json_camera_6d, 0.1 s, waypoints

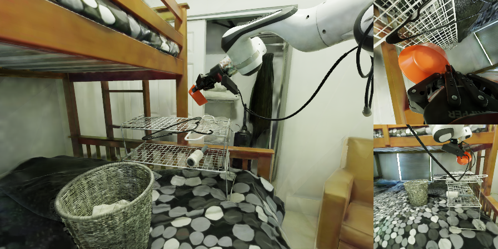R 40 -169 886, -76 46 45, -58 -17 -80, 5. Camera 556, 0 -98 -21
{"arm": {"position": [0.040, -0.169, 0.886], "rotation": [0.292, 0.870, -0.397, -0.577, -0.171, -0.799], "gripper": 0.005}}

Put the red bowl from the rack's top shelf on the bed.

{"arm": {"position": [0.048, -0.154, 0.831], "rotation": [0.310, 0.849, -0.429, -0.635, -0.151, -0.758], "gripper": 0.000}}
